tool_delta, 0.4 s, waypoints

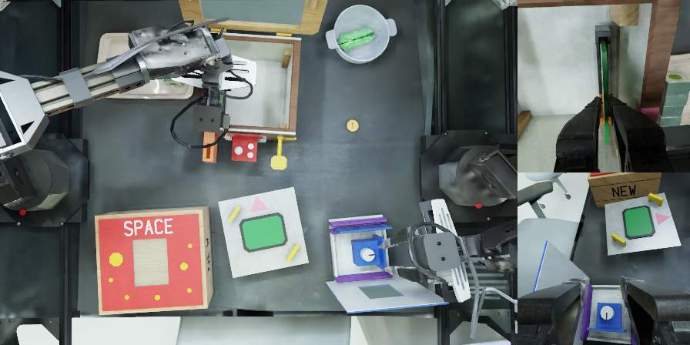R 232 651 -128, -66 71 -26, -15 21 97, 30. L -68 781 203, 1 100 -1, -100 2 7, 3. Camera 886, 2 100 3, 100 -2 0

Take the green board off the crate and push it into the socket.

R500500500500500500501 L500499507500500500497
